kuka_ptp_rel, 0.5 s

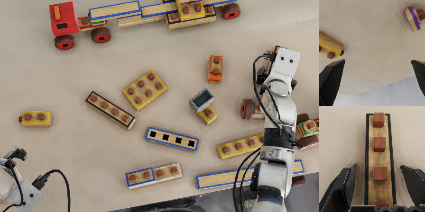R joints -53 -30 -14 42 24 52 -16, 427 -314 23, 63 -29 -72, -40 -92 2, 55. L joints -111 114 -110 -15 25 -32 -59, 234 328 112, 31 24 -92, -66 75 -3, 80. Camera 70 17 929, 31 -3 -95, -10 -100 0

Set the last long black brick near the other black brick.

R: PTP_REL {A1 0.04, A2 -0.09, A3 0.29, A4 0.79, A5 -0.25, A6 -1.09, A7 0.62}
R: GRIP(0.0)
